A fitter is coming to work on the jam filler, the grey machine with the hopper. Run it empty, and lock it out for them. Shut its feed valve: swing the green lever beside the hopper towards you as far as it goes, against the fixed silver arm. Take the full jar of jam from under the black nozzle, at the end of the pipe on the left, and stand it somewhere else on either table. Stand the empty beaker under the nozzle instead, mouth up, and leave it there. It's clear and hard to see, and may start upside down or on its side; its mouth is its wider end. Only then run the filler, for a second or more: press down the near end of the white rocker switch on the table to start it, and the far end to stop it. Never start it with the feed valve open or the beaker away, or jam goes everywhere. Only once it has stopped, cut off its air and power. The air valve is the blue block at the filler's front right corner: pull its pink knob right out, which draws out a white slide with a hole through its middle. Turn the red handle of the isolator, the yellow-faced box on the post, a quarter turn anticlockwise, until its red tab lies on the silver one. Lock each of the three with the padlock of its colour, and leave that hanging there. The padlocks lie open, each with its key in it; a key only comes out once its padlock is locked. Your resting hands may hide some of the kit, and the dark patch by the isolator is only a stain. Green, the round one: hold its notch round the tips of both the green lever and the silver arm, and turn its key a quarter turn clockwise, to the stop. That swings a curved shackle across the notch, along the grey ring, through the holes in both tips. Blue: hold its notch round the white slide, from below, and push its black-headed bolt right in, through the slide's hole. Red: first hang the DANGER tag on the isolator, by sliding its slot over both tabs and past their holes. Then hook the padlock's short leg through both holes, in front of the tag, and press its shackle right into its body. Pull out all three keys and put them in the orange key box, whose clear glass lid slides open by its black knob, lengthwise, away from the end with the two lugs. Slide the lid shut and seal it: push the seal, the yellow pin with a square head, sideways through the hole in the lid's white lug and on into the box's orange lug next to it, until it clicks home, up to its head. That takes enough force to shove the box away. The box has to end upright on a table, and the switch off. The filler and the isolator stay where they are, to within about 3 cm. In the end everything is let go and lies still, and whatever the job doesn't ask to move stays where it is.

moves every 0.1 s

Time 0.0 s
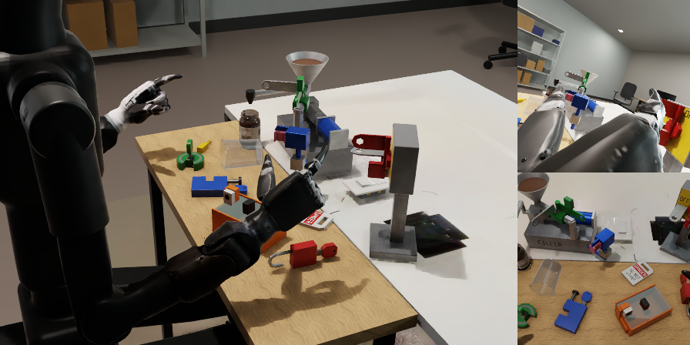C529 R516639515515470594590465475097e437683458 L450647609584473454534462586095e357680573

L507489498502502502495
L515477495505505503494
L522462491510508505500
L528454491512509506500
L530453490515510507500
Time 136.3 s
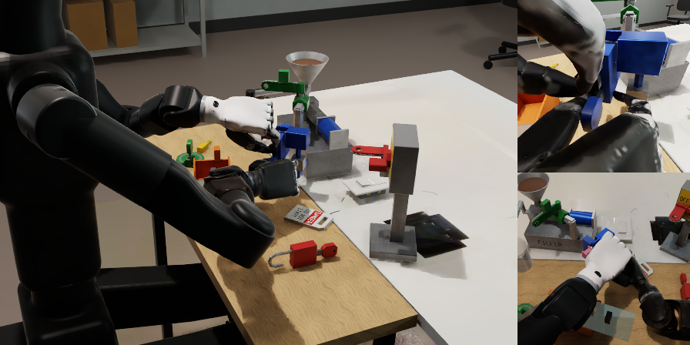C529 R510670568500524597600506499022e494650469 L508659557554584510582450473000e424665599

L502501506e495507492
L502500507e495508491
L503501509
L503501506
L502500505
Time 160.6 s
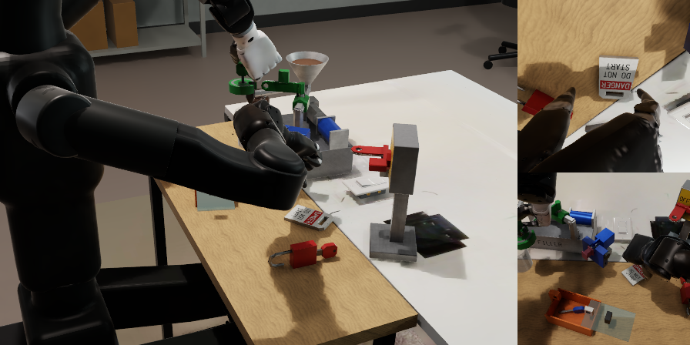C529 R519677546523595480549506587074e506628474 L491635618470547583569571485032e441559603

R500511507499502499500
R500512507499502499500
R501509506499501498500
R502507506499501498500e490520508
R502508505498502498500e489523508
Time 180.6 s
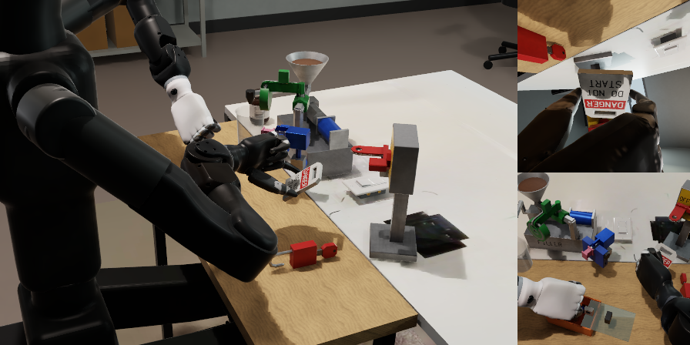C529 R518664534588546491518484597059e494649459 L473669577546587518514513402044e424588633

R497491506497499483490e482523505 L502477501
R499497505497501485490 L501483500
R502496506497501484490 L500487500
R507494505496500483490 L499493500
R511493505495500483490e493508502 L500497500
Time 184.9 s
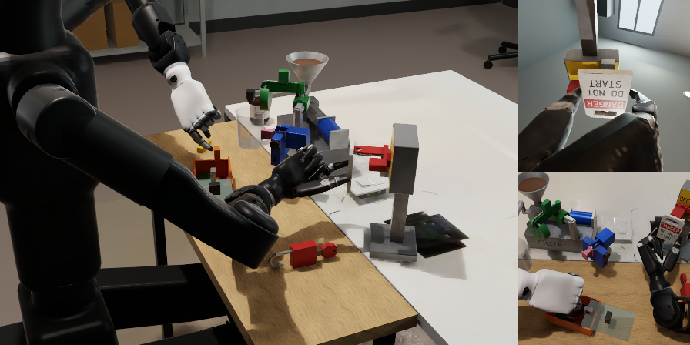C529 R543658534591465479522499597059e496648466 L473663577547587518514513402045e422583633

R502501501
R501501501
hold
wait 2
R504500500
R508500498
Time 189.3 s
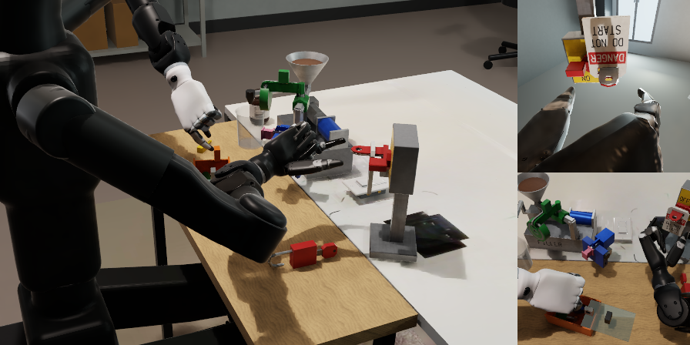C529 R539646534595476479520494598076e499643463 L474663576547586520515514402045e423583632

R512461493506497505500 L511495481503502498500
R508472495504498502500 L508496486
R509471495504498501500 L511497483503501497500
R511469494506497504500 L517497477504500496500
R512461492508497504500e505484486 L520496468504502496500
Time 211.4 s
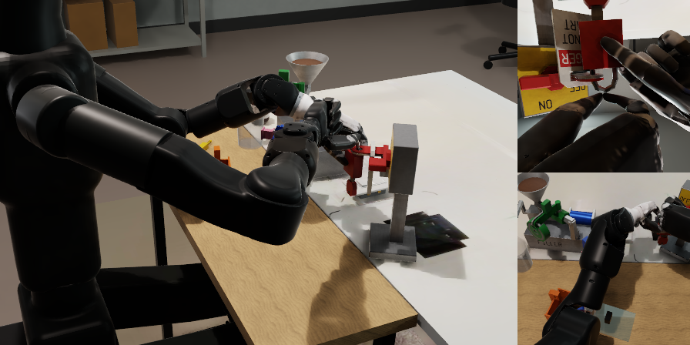C529 R548641537591524533467495594000e504620442 L547655538525562426594502533019e453647559

R496485497
R486483494
R477484492 L501502501
R479483488502498497540 L499505501
R485482485502497496540 L499505501
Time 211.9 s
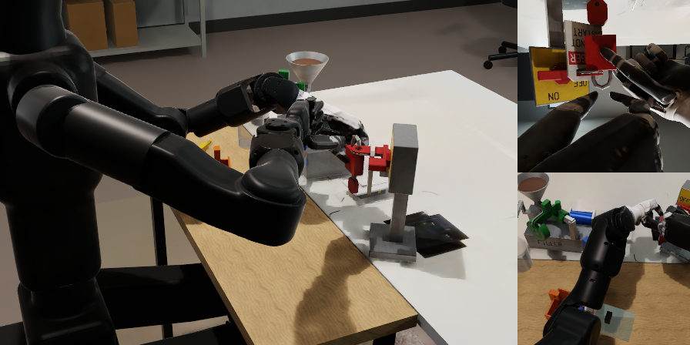C529 R538640533589528535464498593023e503618436 L547653538526562426594501533019e453647558

R490489477501496495529 L499504500
R491495471501494494513 L499504500
R492504472501495493507 L499504500
R493510476501498493500 L499504500
R493517487502499494500 L499503500
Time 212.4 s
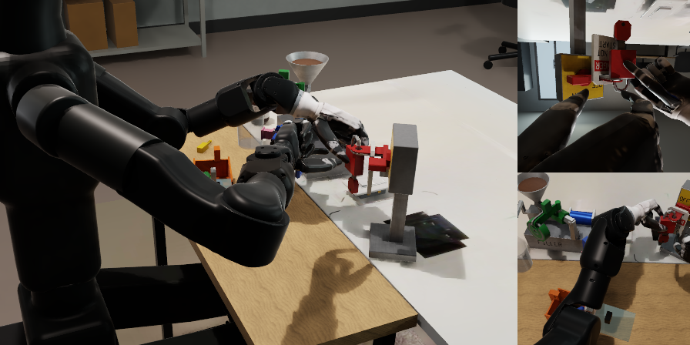C529 R533645521589522540458504591041e497618425 L547653538526562426594501533019e453647559

R493521495503500493500 L499503500
R498524505504503493500 L499503499
R501526513505504493500 L499503499
R505521521506504494500 L499503500
R507516523506504495500 L499502499
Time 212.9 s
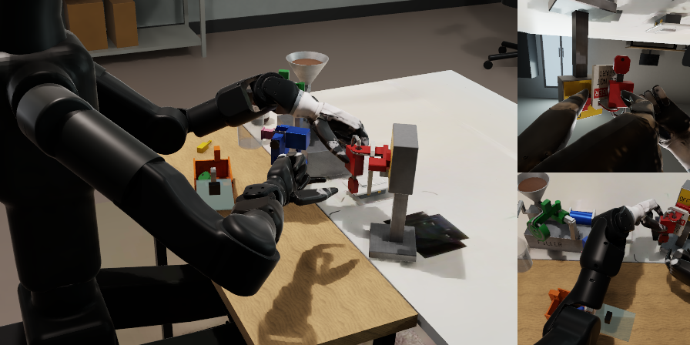C529 R534661523593511535464507593041e494632429 L547653538526562426594501533019e453647559

R509507522506504495500e496532522
R507501518506503496500e496525517
R507498515506503497500
R508495513505503496500
R508491513505502496500
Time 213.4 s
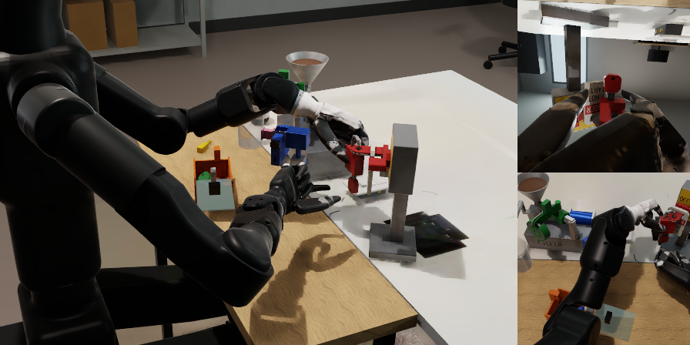C529 R536668529595508530469506595041e493642436 L547653538526562426594501533019e453647559

R508489512505501496500
R508488511505502496500
R508488510505502496500
R508488510505501496500
R508488509505502496500
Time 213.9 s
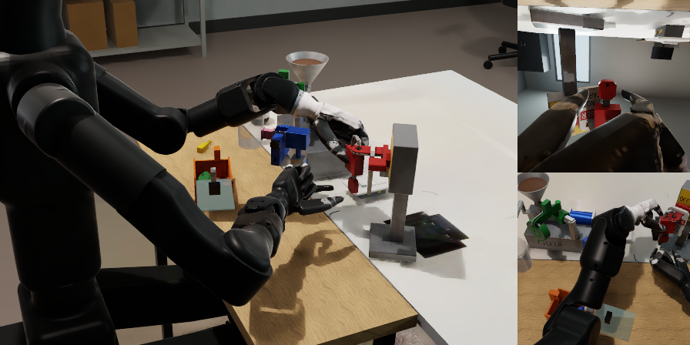C529 R538670532596505528472505596041e493645440 L547653538526562426594501533019e453647559

R506486507505501496500
R504485506505500497500
R504485504504500497500
R505485504504500497500
R505484503504500497500
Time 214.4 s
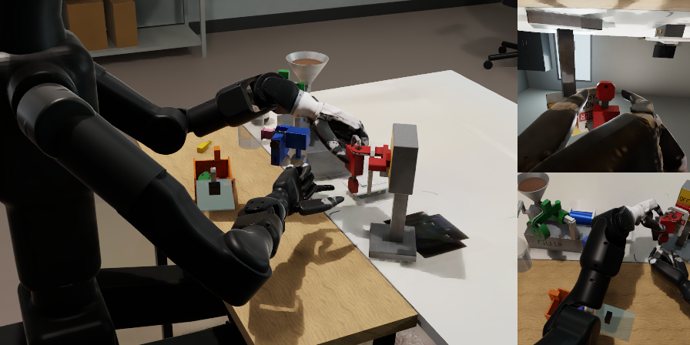C529 R538670532596504527473504596041e492646441 L547653538526562426594501533019e453647559

R504484503504500497500
R503489503
R502493502
R501495501
R501496501
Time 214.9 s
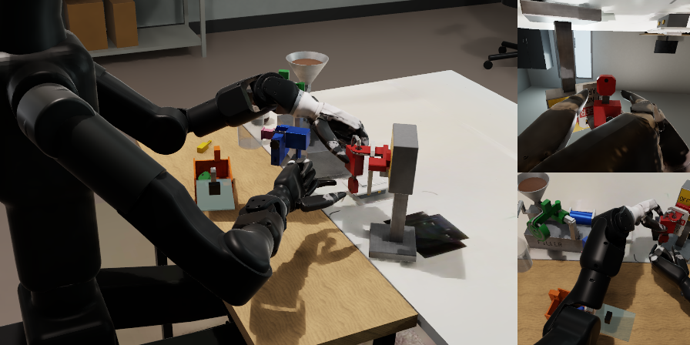C529 R539668533596502527473502596041e492646442 L547653538526562426594501533019e453647559

R501498501
hold
hold
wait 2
R506499502
R511498504
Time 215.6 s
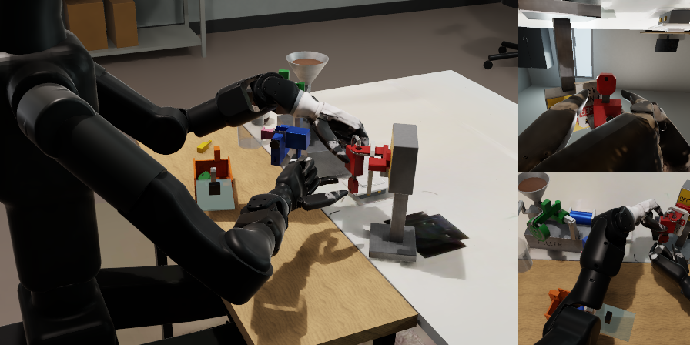C529 R541667533596501526474502596041e493646442 L547653538526562426594501533019e453647559

R512498504
R509498504
R506499504
R506500503
R506501503
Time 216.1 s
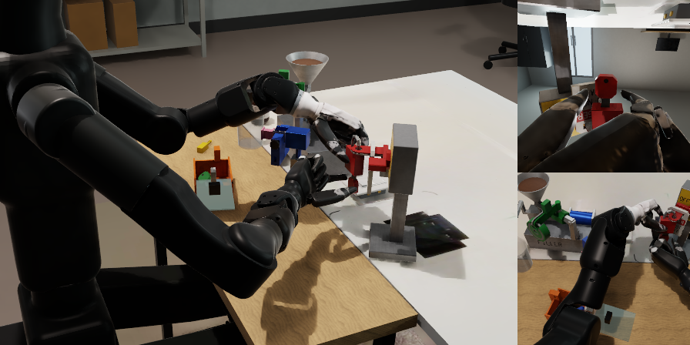C529 R545666535597501526474502596041e494645444 L547653538526562426594501533019e453647559

R507501502
R507501503
R504501502500499501460
R501501501500499501460
R500501501499500501478e497504500
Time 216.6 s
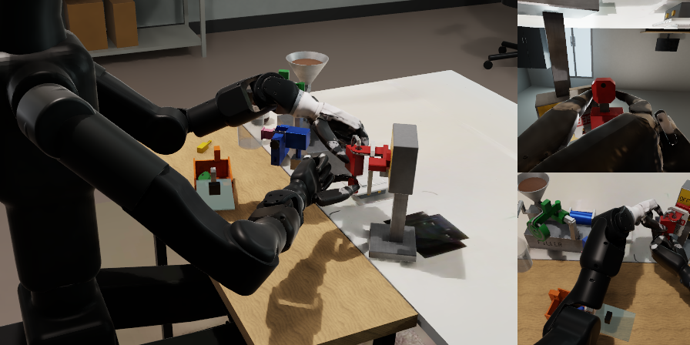C529 R547666535596501527473502596028e495644446 L547653538526562426594501533019e453647559

R500501500499500500478e497504499
R500501500500500500478
hold
hold
hold
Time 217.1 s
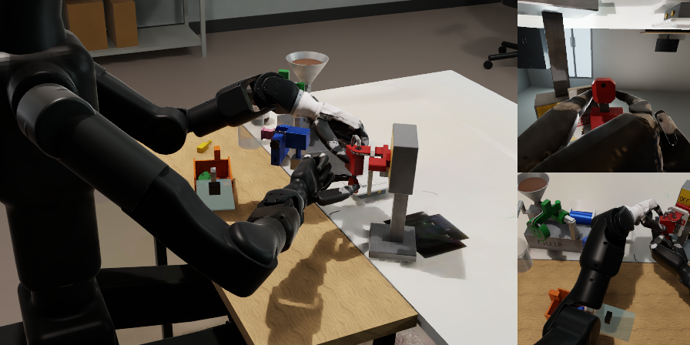C529 R547666536596502527473502596028e494645446 L547653538526562426594501534019e453647559

hold
hold
R499502500 L500500501
R499505499
R499506499
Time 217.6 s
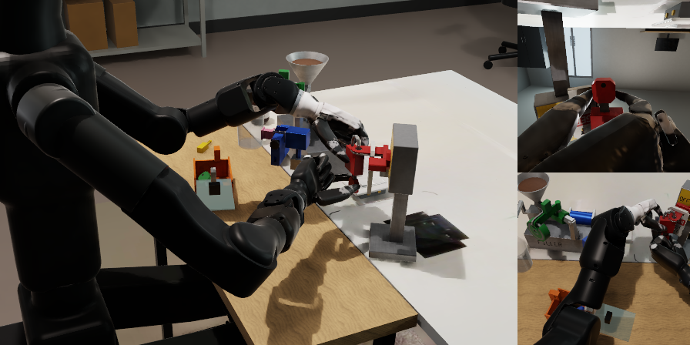C529 R547666536596501527473502596028e494646446 L547654538526562426594501534019e453647559

R499507500 L500500500
R499508499
R499508499 L500499500
R500508498
R500509499
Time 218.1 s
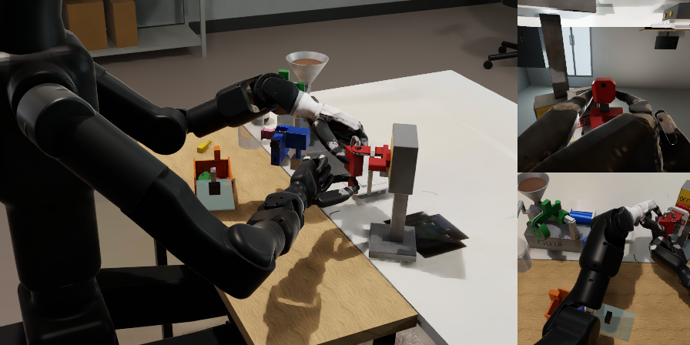C529 R547667536596500527473501596028e494647446 L547654538526562426594501534019e453647559

R500511498
R500513497
R500517497
R500520497497500502490
R500523496497501502490e491512502
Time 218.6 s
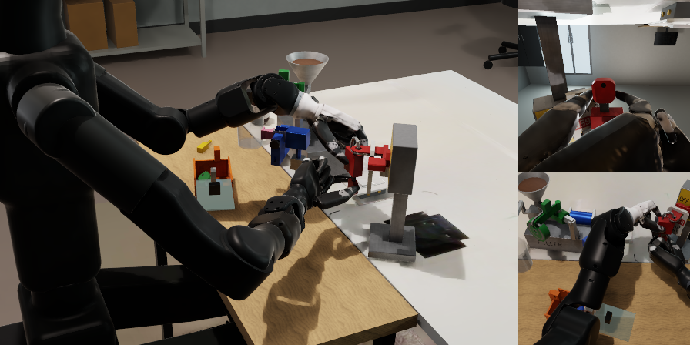C529 R547668537596497528472499596028e493648447 L547655539526562426594502534019e453647559

R500521495497501502490e492511501 L500497499
R500524494496502504490 L500497498
R500526494495502504490 L500497498e500499494
R500528493495502503490 L500497498e500499494
R500526493496502503490 L501497497
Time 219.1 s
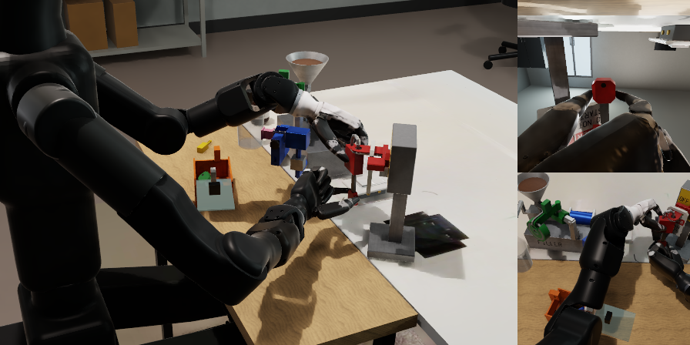C529 R548675535596500527473502596027e491651448 L547653538526562426594501534019e453647558

R499512497 L500503500
R497504501 L500503501
R497502502 L500503501
R498501501 L500503501
R498501501 L500502501
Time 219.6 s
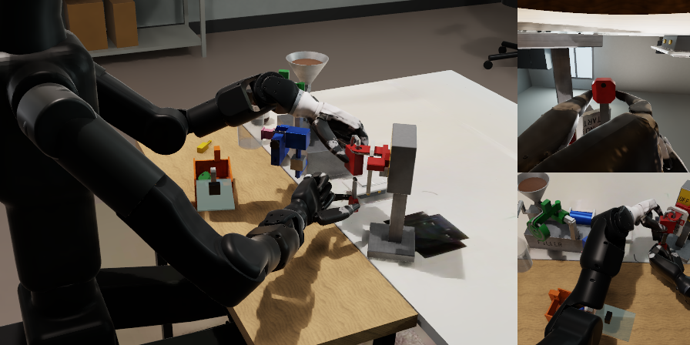C529 R548677535597501526474502597027e490652448 L547653538525562425594501533019e453647558

L500502502
L500502501
hold
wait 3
R489500497
R477500493
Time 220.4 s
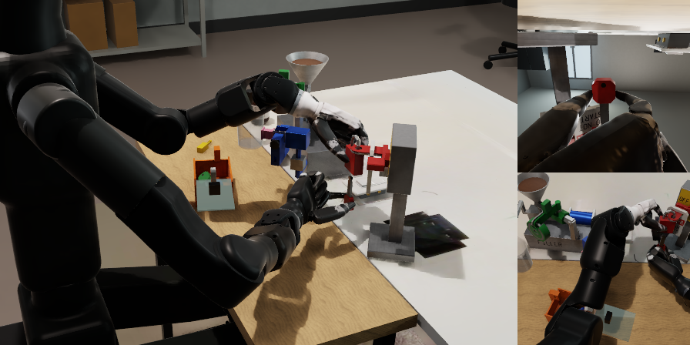C529 R544676536596501528472501596027e489652447 L547653538526562426594501533019e453647557

R472501490499499501490 L500504500
R473502488 L500508500
R479495494497496503490 L500509499
R482490502496492506490 L500509498
R483484505495489507490 L500505498499500501518
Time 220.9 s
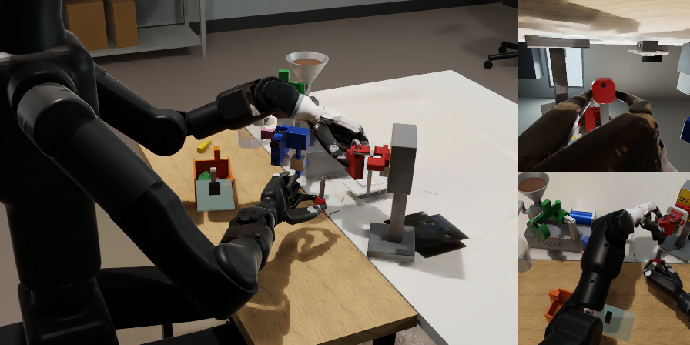C529 R530676535593511536464502593027e488650440 L548656538526562426594501534019e453648557

R482478510495486508490 L499502499499500500518
R482477511494485507490 L499501499499500500511
R482478511494485506490 L500501499
R481480512494485506490 L497493510
R481481513494486506490 L493484520
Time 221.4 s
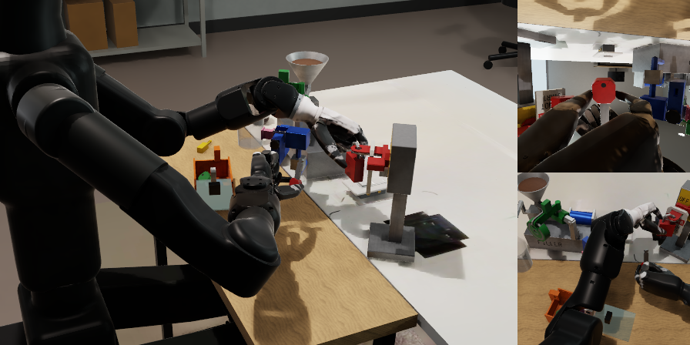C529 R518669541576530557440503580027e496639439 L547655539525562425594501533025e452648558

R480482515493486506490 L490478528502500499517
R479483517494485506490 L489477531503500499517
R489487512497490503490 L492486521502499500509
R491490511496492502490e513478513 L488489520507501499500
R485494512494490505490e515474517 L480488521512504498500
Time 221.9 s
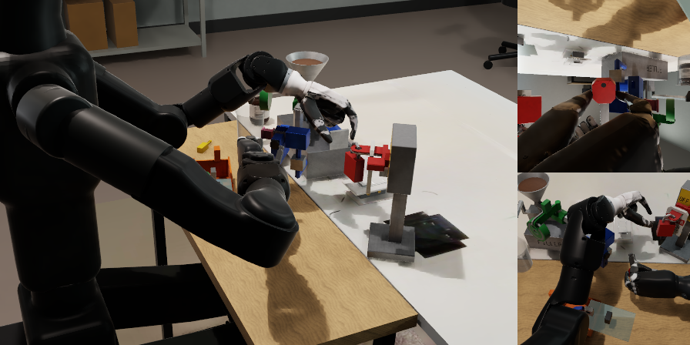C529 R507665546559545567424501565027e502630444 L541646549524566429595498530039e452649565

R490490512495491502490 L483490520510503497500
R491489513496491502490 L481494523511502498500
R485492515494489504490 L476496525514504499500
R486494514495490503490e511477521 L480496523512503498500
R486493515496490503490e511474524 L479498524511502499500
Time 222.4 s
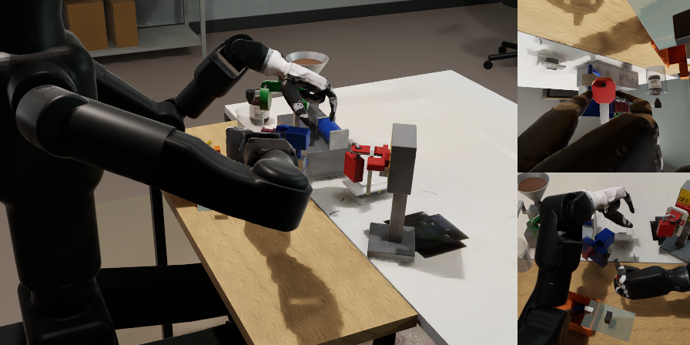C529 R500664552542556571414500551027e507621453 L531642560523578442597489523039e449651575

R486493515494489504490 L474500525513504499500
R488492515495491503490 L478500523512503499500
R487494515495491502490 L477502523511502499500
R483497515494490504490e506476531 L473505526514503499500
R485497515494490504490e505473532 L474506528513503500500
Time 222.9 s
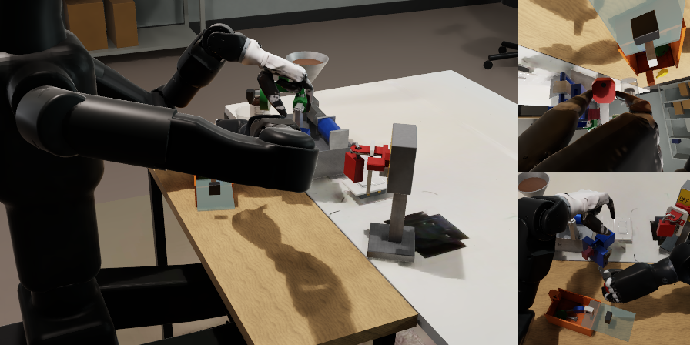C529 R491664557524567570407495536027e510613464 L519641570523588458597481513039e442652593

R488495515495490501490 L473508527513503501500
R487495515494490502490 L472509526513503501500
R484498514493490504490e500480534 L471510526513503500500
R484499515494491504490e498478536 L471512526512503501500
R485498515494491502490 L470514525512504501500
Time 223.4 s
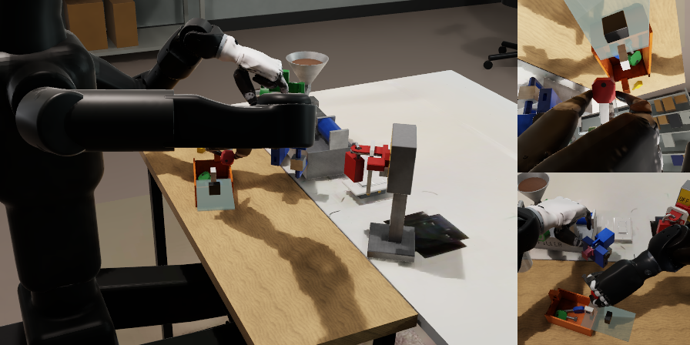C529 R484663563507575565403491521027e510605479 L506644581521595476598479503039e431650610

R485498515494490503490 L470513526513503501500
R484501514493490504490 L470515525513503501500
R484503514492491504490e490485540 L471516524512504501500e465493531
R483503513492491504490e488483542 L471517523511504501500e462490532
R487502513494492501490 L471518527513503502500
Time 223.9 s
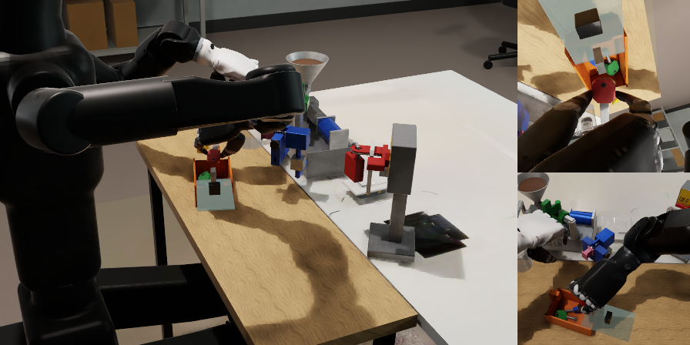C529 R476665567491583555402484507027e506600495 L492650593521598496597479491039e415648623

R489501512495493501490 L471520525513503502500
R489503509494494502490 L472521523512503502500
R494503506496497501490e490491521 L473523524512503502500e461489520
R497500504e493488514 L473524524512503503500e461486520
R501498501 L472524526513503504500
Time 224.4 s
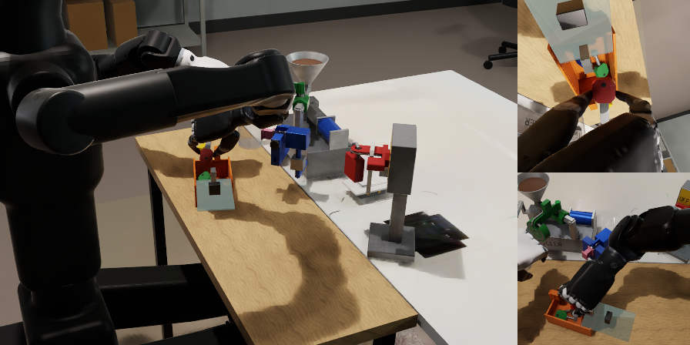C529 R473667570485586549402482502027e502599504 L480659603520597515597483481039e398645632

R501497502 L474525524513503503500
R501498501 L476527523512503503500
R501499501 L475529522511504504500
Re497492505 L476530522511503504500
Re497491506 L479529521511502504500
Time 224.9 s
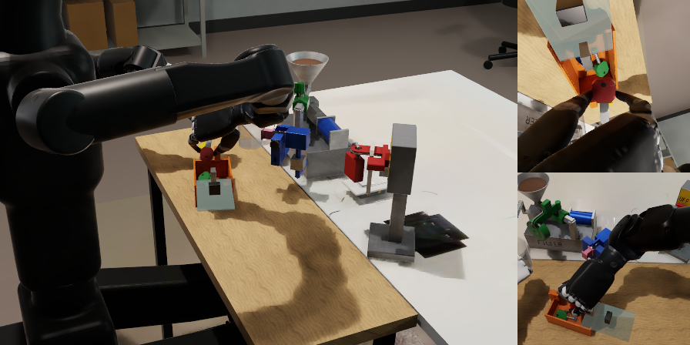C529 R473666570485586549402482502027e502597505 L471670614520592535595490471039e383643634

L482526516508502505500
R500498501 L485521513506502504500
L490512509504501502500
L492512507503501502500e493492504
L494512506504501502500e495492504
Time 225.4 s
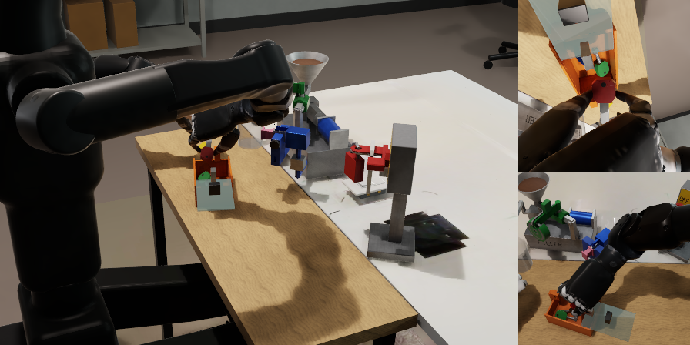C529 R473666570486586549402482502027e501596506 L466678618518589542594497467039e377642634

L493511508504500502500
L495508506
L496507506502500501500
L495508505
L496508505502500501500
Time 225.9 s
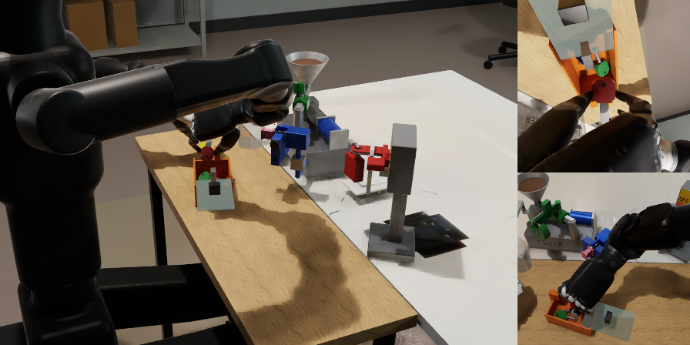C529 R473666570486586549402482502027e501596506 L464681620518587545594498466039e376641635

Re498496503 L495508505503500501500
Re498496503 L496506503e499494503
L497504501e500494503
L498501502
L501498502
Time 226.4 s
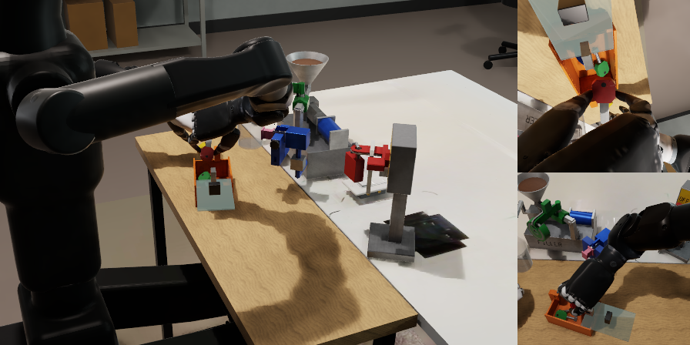C529 R473666570486586549402482502027e501595507 L463684621516587547594501465039e375640635

L501499502
L500499502
hold
hold
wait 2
R500513500 L503508504
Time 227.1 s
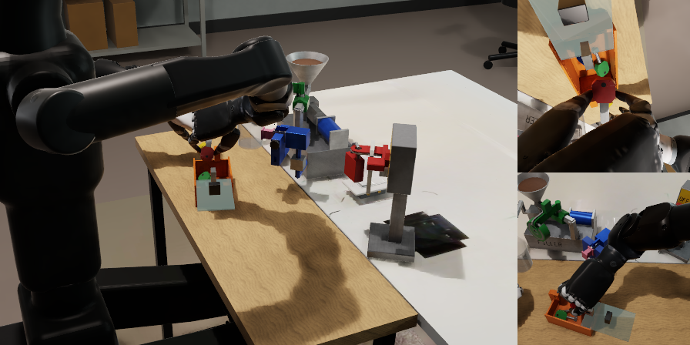C529 R473666571486586549402483502027e501596507 L463684622517587547594500466039e375640635

R500526500 L505516508
R498530499500500500490 L503519509
R496529497 L501517505
R498524498 L500515504
R499522498 L500515504
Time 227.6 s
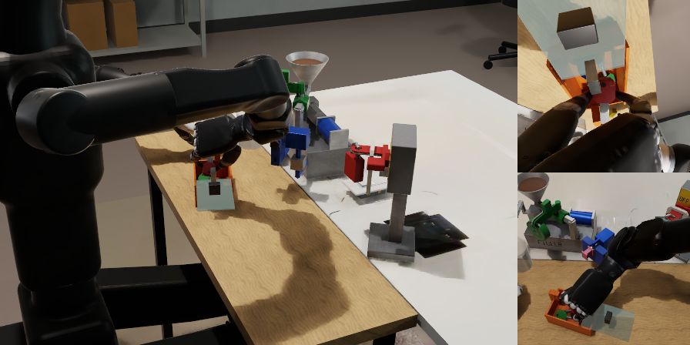C529 R474677571487585550401483502027e500603509 L465690626518586548594499466039e375642634

R498514499500499500514 L499510502499501502460
R498507498500499500512 L498506500499501502460
R499503499500500500508 L499502499500500501488
R500502499 L499503498500500501491
R500502499 L498503498500500501491
R500502499 L498503498500500501491
R500502499 L499502499
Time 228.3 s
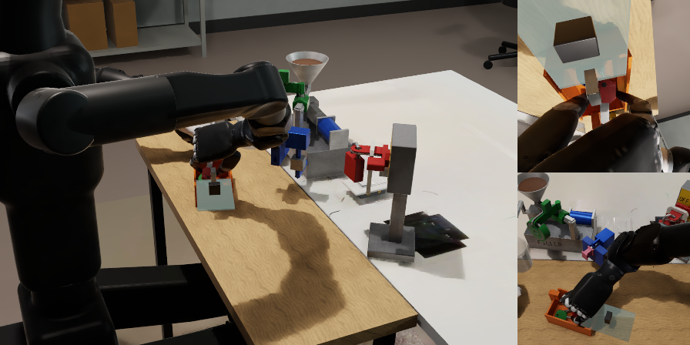C529 R473679571486585550401483502028e500605509 L465691627517586547594500466014e376643634

L499502499
L499501499
hold
R500487500
R501475500
R504468498500500499512
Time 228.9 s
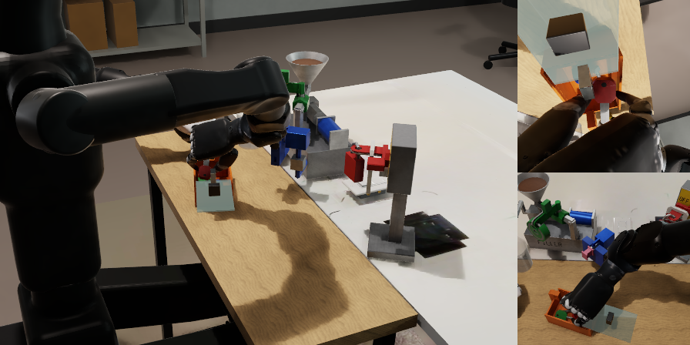C529 R472675570484586549402482500031e500602508 L465691627517586548594500466014e376643634

R507465497502499498512
R507471490503498497507
R508477484503497496500 Le501495503
R507487478503496495500 Le501495503
R507494475503496494500e510488475
